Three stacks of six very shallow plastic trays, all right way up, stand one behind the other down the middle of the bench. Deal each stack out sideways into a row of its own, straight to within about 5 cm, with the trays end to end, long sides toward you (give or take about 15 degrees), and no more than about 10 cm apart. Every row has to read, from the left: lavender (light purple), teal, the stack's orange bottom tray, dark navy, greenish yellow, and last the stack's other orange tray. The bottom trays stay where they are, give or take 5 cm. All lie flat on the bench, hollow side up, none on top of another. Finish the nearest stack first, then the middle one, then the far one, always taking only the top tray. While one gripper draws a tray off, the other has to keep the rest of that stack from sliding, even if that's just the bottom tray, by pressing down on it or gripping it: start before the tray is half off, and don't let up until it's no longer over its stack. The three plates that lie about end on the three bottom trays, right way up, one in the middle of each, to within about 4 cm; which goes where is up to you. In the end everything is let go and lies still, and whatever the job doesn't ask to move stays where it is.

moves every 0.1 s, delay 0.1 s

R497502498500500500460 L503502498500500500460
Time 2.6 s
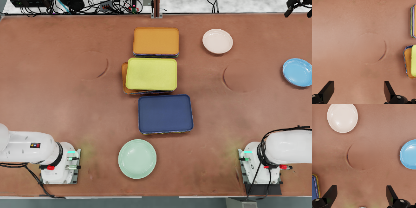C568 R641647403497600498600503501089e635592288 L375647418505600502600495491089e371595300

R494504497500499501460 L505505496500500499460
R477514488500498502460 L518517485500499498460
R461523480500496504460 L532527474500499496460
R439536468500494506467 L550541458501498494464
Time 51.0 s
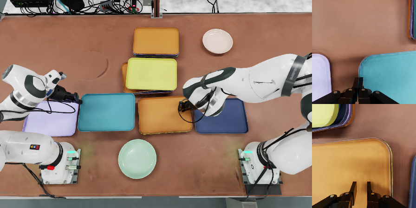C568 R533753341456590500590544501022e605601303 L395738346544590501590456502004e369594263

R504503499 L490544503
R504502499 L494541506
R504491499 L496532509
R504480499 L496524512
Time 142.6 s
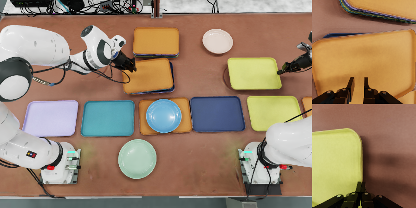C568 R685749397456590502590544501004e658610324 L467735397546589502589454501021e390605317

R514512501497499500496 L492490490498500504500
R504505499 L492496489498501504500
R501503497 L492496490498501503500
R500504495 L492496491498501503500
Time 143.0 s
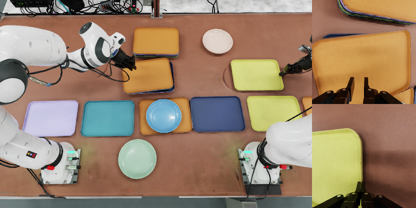C568 R691755399456590501590544501004e662616329 L466733396545589502589455501021e389603315

R500504495 L493494493
R500504495 L495494494
R500503496 L498494496
R500502496 L499497497
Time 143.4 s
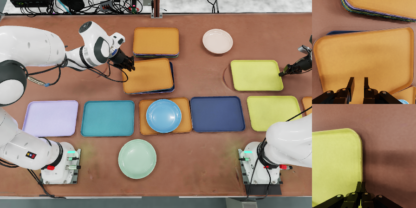C568 R691756399456590501590544501004e663616329 L465732395543590500590457502021e389603313

R500501496
R500501496
R500501497 L500502502
R500501498 L501502502
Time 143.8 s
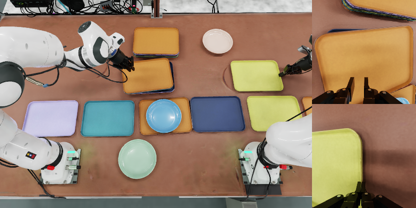C568 R691756398456590500590544501004e663617329 L464731394543590500590457502021e389602312

R499500498 L501502503
L501502502
L501502502
L501502502
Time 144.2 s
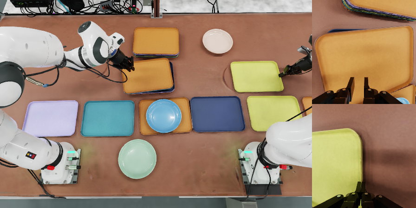C568 R691757398456590499590544502004e663617329 L464731394543590500590457502021e389602312

L501502502
L501502502
L501502502
L501502502
R500499500500500500514 L501502502
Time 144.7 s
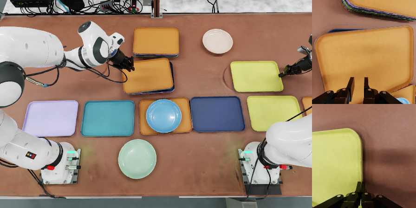C568 R691757398456590499590544501004e663617329 L464731394543590500590457502021e389602312

R500500500500500500513 L501501502
R500500500500500500513 L501501503
L501501503
R503497500 L502500503
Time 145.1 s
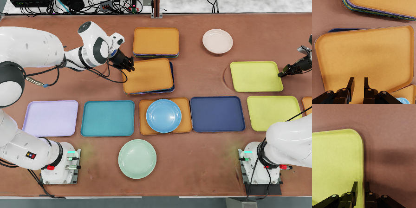C568 R691756398456590499590544501017e663617329 L464731394543590500590457502021e389602312

R504494500 L501500503
R509483500 L501500502
R514473499
R510471499501499500505
